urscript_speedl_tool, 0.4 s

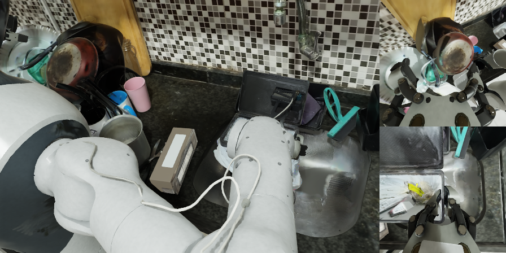R 116 623 543, 35 72 61, 86 2 -51, 6. L -626 396 971, 66 58 48, 58 1 -82, 121. Camera 731, -15 68 72, 98 21 0

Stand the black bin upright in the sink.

speedl(in_tool([-0.070, 0.038, 0.066, -0.20, 0.01, 0.21]), a=5) # right
rq_move(255) # right
speedl(in_tool([0.000, 0.000, 0.000, 0.00, 0.00, 0.00]), a=5) # left
rq_move(0) # left
